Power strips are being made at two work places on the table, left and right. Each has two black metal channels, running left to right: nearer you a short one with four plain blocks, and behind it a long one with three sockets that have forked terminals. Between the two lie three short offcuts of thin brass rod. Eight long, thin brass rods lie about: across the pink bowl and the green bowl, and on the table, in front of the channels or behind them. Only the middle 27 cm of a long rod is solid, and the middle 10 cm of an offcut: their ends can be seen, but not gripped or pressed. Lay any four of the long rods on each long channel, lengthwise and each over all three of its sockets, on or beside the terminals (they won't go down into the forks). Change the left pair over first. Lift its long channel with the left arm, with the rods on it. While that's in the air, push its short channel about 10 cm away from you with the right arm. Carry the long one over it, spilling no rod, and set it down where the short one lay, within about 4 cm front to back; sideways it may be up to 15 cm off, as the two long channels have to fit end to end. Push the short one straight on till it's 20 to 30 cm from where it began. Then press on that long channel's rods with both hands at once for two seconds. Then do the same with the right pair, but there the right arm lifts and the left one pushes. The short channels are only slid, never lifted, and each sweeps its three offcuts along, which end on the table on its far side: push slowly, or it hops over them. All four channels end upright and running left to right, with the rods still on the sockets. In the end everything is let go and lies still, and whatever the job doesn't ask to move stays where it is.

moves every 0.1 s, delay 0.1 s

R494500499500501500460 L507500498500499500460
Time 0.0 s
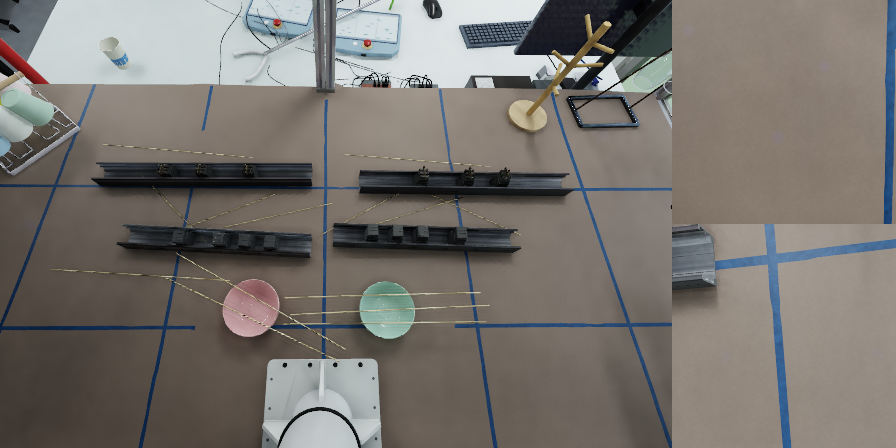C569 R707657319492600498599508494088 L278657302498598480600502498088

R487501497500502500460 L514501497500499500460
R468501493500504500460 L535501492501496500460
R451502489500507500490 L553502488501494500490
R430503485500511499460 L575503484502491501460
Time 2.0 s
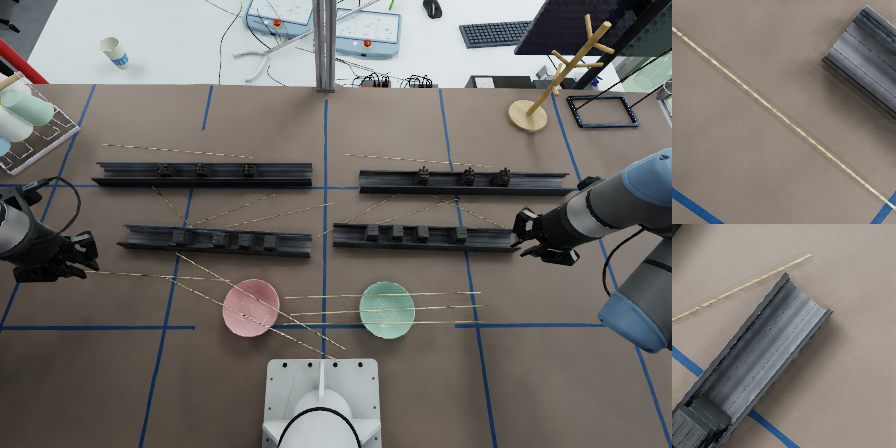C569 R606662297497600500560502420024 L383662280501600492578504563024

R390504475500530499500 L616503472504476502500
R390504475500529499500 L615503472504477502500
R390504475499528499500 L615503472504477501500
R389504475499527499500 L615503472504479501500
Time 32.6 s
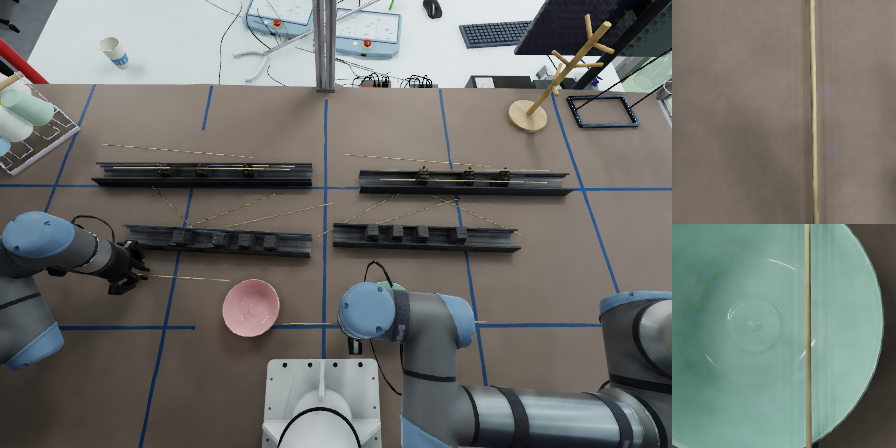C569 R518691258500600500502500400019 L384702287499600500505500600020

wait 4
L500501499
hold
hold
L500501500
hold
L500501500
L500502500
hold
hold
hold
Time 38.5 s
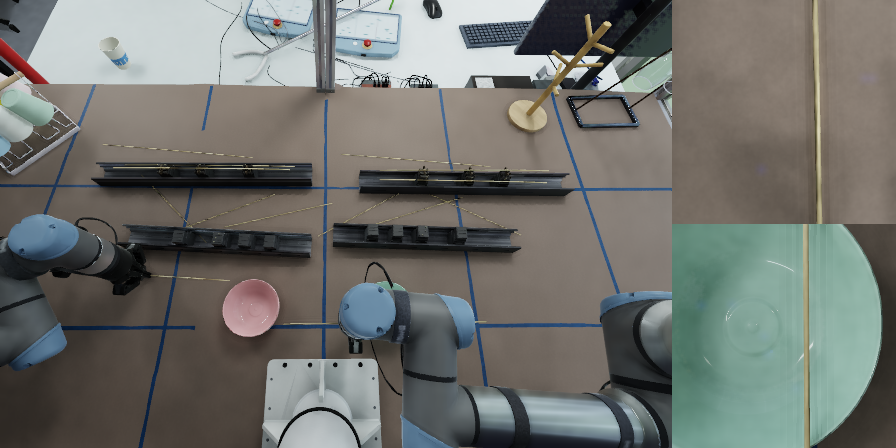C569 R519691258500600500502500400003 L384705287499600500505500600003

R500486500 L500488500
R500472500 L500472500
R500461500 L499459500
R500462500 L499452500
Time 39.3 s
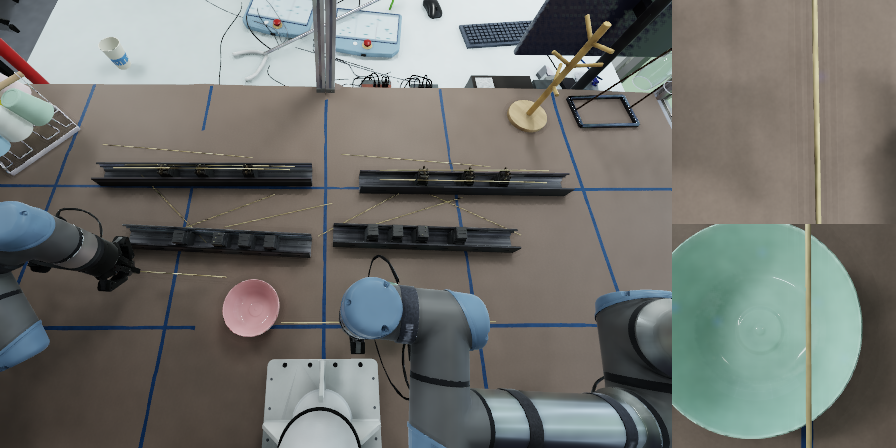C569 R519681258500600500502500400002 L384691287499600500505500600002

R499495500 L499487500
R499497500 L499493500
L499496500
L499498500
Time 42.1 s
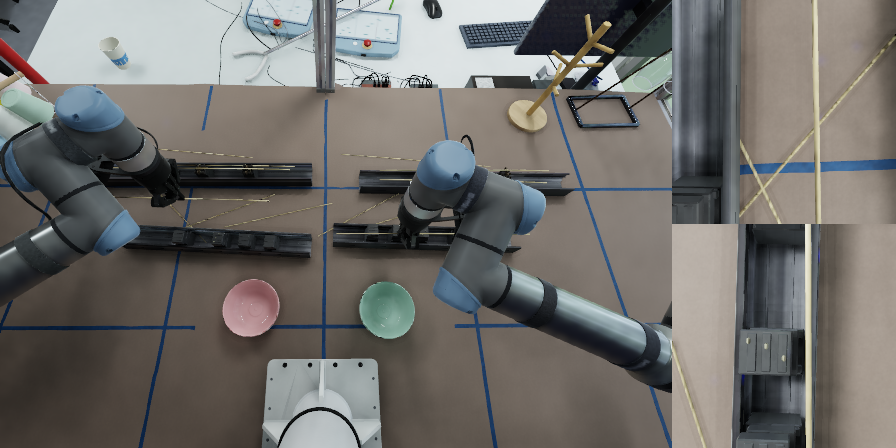C569 R551679314500600500502500400002 L411679335500600500500500600002

R559498599 L541505570500498500498
R557497598 L531511553
R557497596 L524516540
R552498588 L516516526
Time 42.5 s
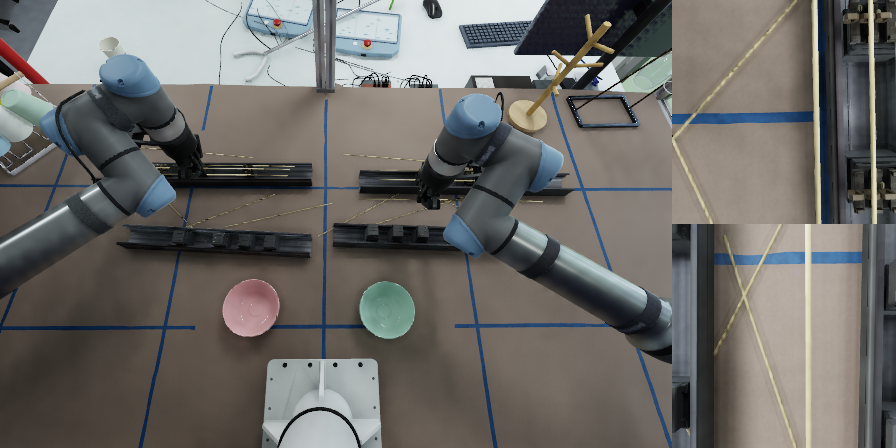C569 R565679338500600500501500400002 L420680352500600500499500600002

R547499580 L510514517
R538505564 L506510509
R529511551 L504506505
R519512535 L503504502
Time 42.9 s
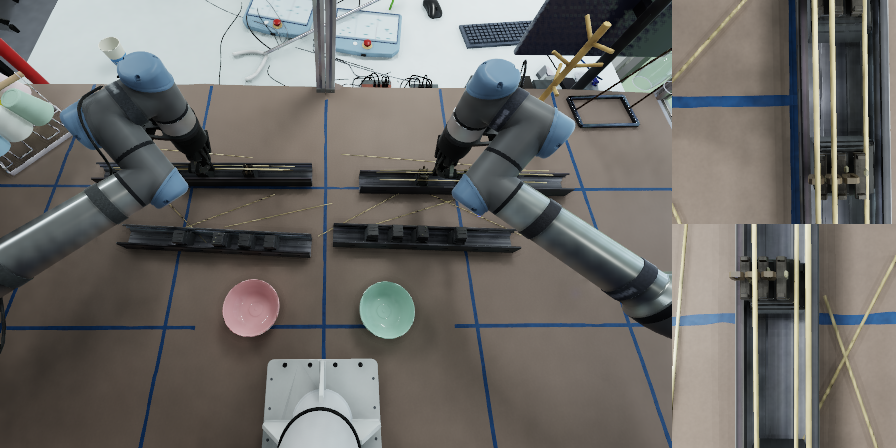C569 R576680357500600500501500400002 L423683357500600500498500600002

R512512523 L502502501
R506508513 L502501501
R502505508
R500502504
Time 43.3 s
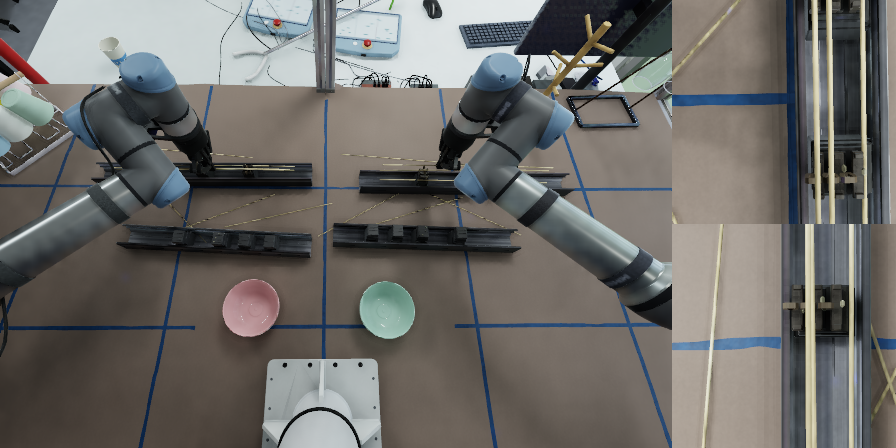C569 R580683364500600500501500400002 L423684357500600500498500600002

R499500503
R499499502
R499498501
R499498501
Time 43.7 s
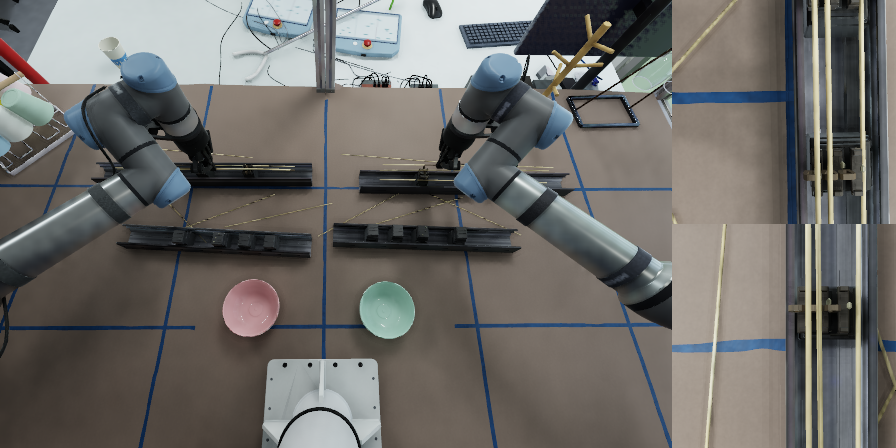C569 R580683364500600500501500400002 L424684357500600500498500600002

R499498501
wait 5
R500501499500501500517 L499500499500500500518
R500501499500501500517 L499500499500500500518
R500494500500501500517 L499494500500500500518
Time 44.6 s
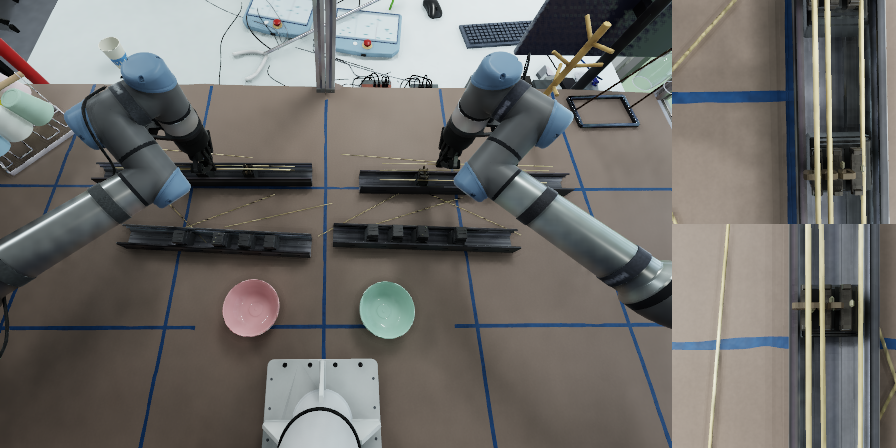C569 R580683365500600500501500400002 L424684357500600500498500600002

R499488501500501500517 L499488500500500500518
R493486510500502499500 L493480506500502500500
R486485519500503500500 L486474512
R474494533500505500500 L470478525500504500500
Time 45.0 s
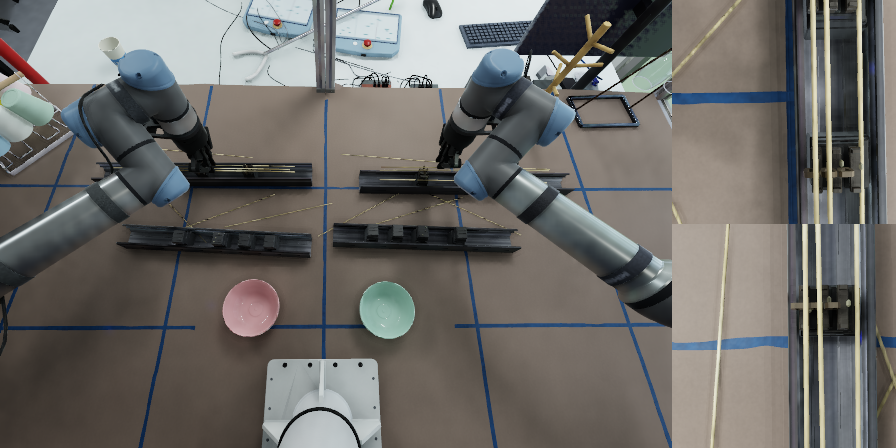C569 R579681365500600500500500400019 L423682357500600500499500600020

R465505545500506500500 L457485537500506500500
R463512548500506500500 L444493549500507500500
R462515548500505500500 L434500558500507500500
R469513538500504500500 L433507559500506500500
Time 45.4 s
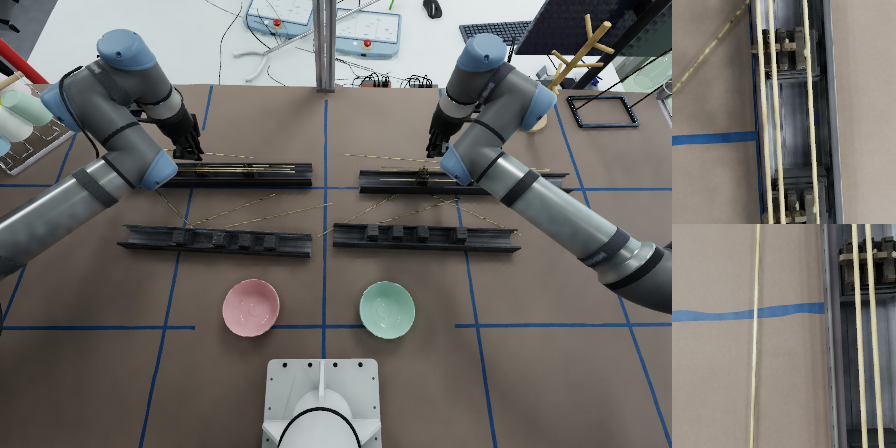C569 R572681374500600500496500400019 L414678365500600500503500600020

R476511529 L434512558500504500500
R484508518 L443515550
R490506510 L451517542
R495504505 L463514532
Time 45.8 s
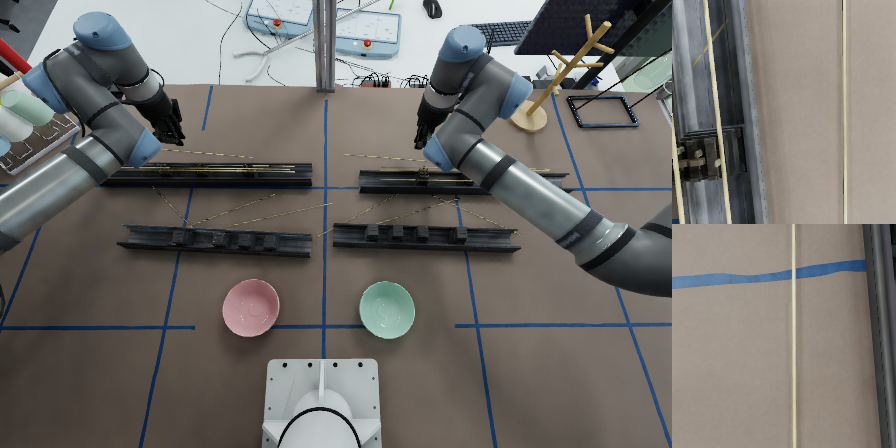C569 R566683382500600500493500400019 L398681378499600500507500600020

R497503503 L473512524
R498502501 L483507515
L490504509
L495501506
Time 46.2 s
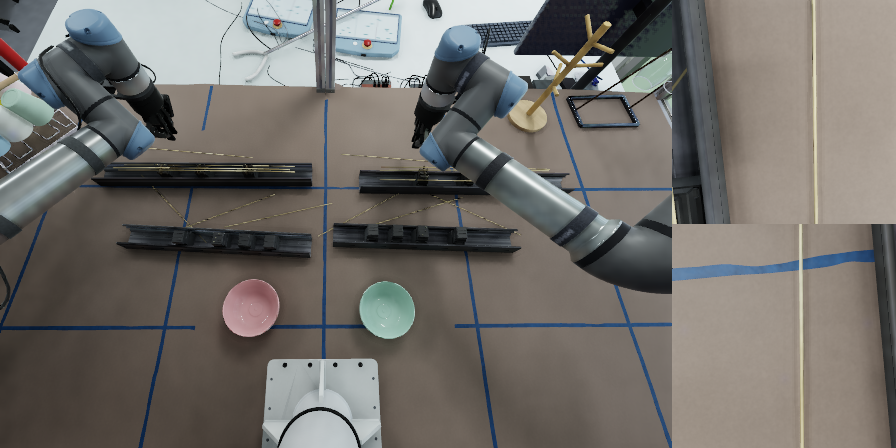C569 R565684383500600500492500400019 L391684384499600500507500600020

L498500503
L499499503
hold
hold
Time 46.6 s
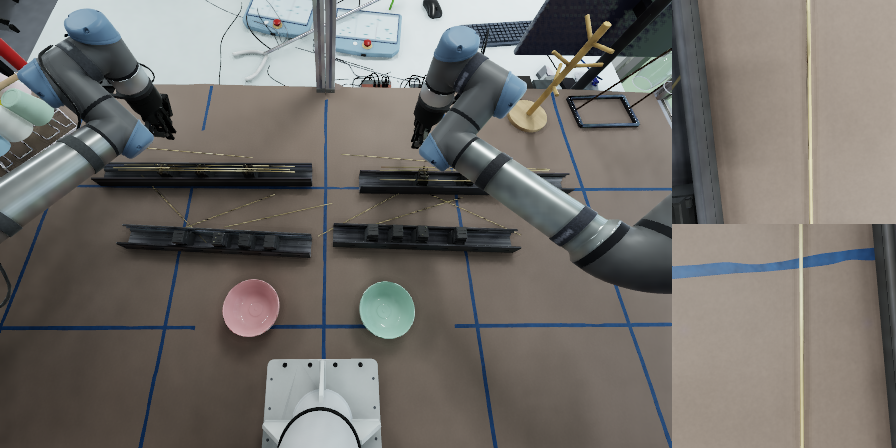C569 R564684383500600500493500400019 L390684385500600500507500600020

R502500499
R503500499
R502500500
hold
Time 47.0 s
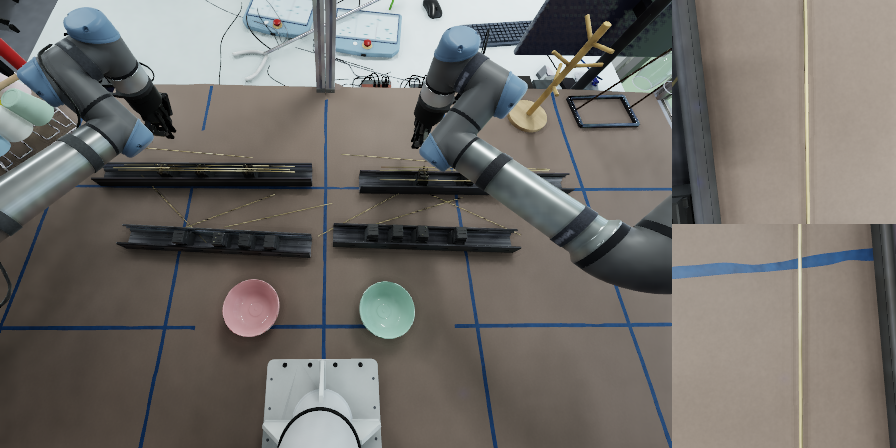C569 R565684383500600500493500400019 L390684385500600500507500600020

hold
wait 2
R500506501 L500506499
R500512500 L500512499
R499528500 L500528500
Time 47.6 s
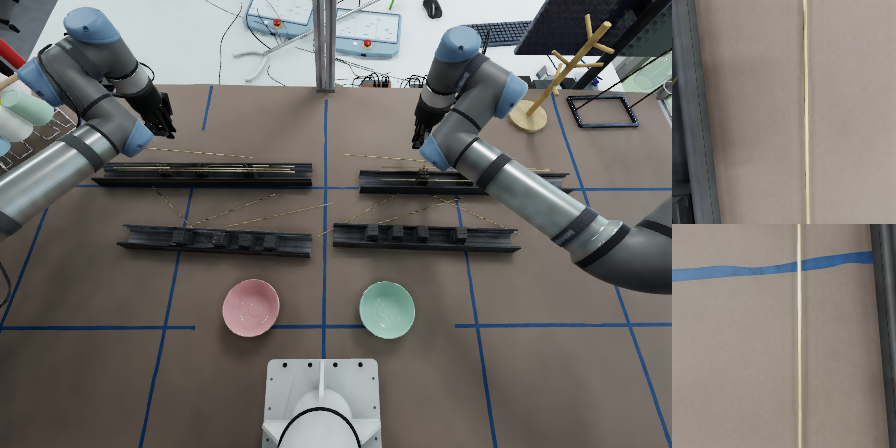C569 R565685383500600500493500400019 L390684385500600500507500600020

R498542500 L501543500500501500500
R497549499 L501550500
R496550499 L501553500
R497542499 L501546499
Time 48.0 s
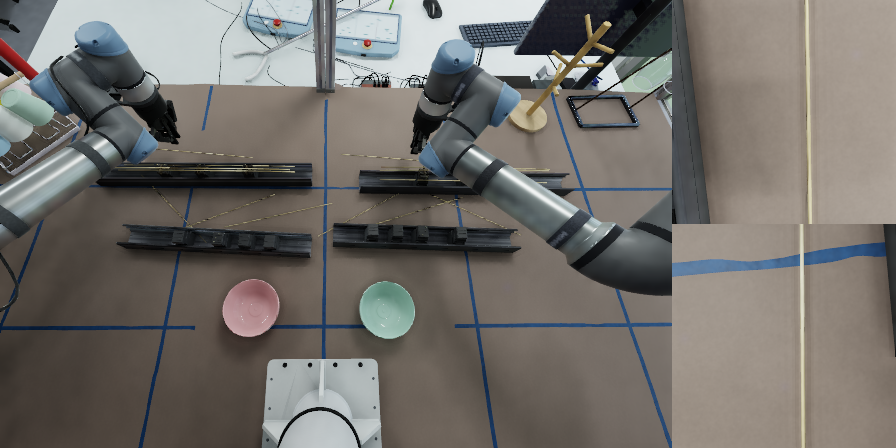C569 R566693383500600500492500400019 L390692385500600500507500600020

R497533499 L501538499
R497523499 L501527499
R496515499 L501519499
R496509499 L501512500
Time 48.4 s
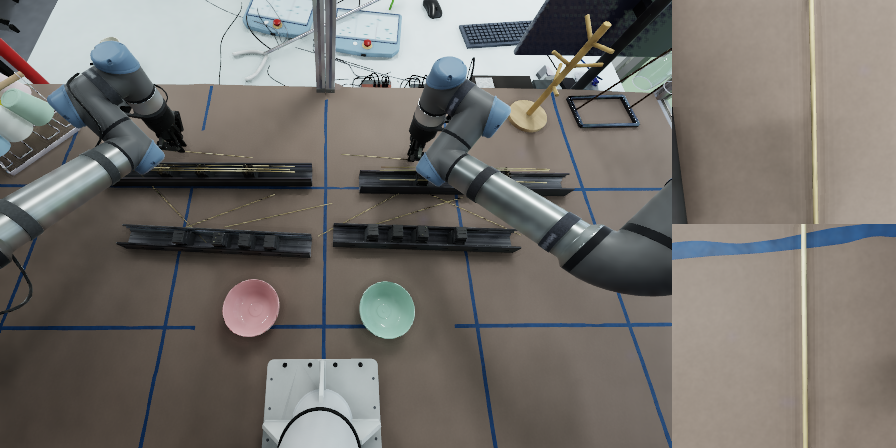C569 R566702383500600500492500400019 L390702385500600500508500600020

R496505499 L501507500
R496503499 L501504500
R496501500 L501503500
R497501500 L501502499
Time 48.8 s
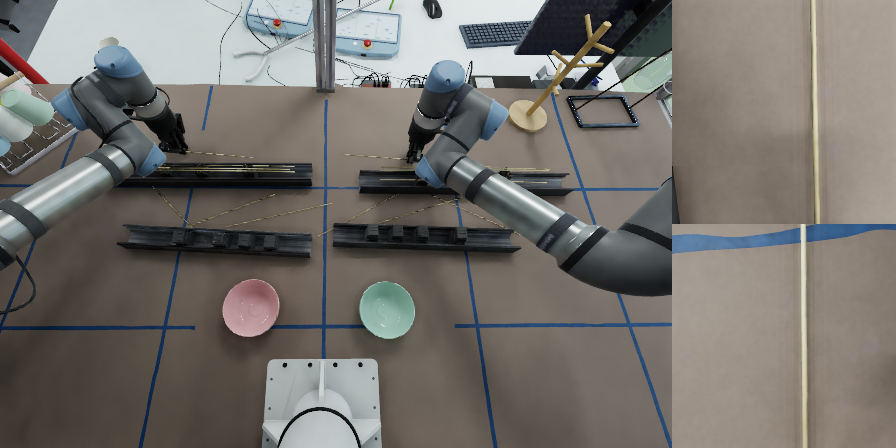C569 R565703383500600500492500400019 L390704385500600500508500600020

R498500500
hold
hold
hold
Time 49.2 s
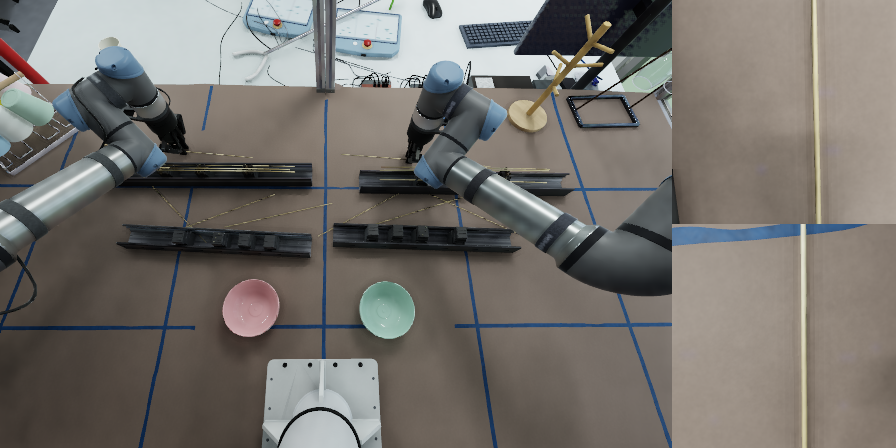C569 R565703383500600500493500400019 L390704385500600500508500600020

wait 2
R500500500 L499500500
L499501500
R501501500
R501502500 L499502500
R501502500 L499502500
R501502500 L499502500
R500502500
R500502500 L501502500
R500502500
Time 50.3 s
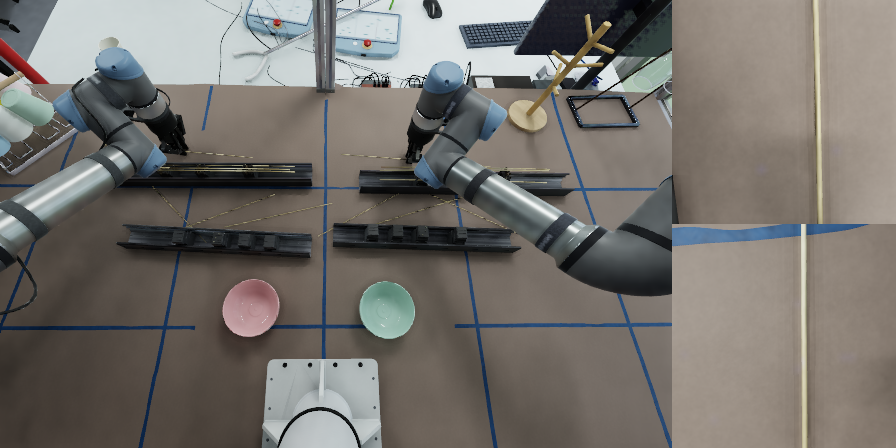C569 R565704383500600500493500400019 L390705385500600500508500600020

R499502500 L501501501
R499502500 L501501501
R500500500 L500500500
L500500500
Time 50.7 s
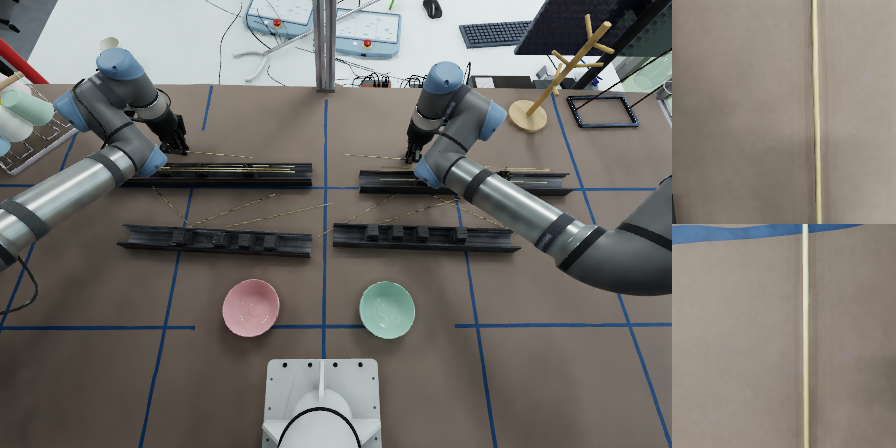C569 R565704383500600500493500400019 L390705385500600500508500600020

R501499500 L499499499
R501498499 L499498499
R501497499 L499497499
R501496499 L499497499
R501497499 L498498499
R502498500 L498498499
